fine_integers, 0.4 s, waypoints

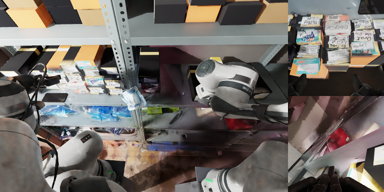R 377 -346 120, 19 -61 -77, 65 67 -37, 0. L 350 520 278, 84 -1 -54, 0 100 0, 89. Camera -46 39 711, 58 7 -81, 8 -100 -4
37725,-34595,12017,8430,24928,-7623,0,34981,52040,27829,19,21443,-78,8920

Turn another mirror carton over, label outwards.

38114,-38684,12604,15582,22561,-2993,31,34982,52039,27828,18,21443,-79,8920
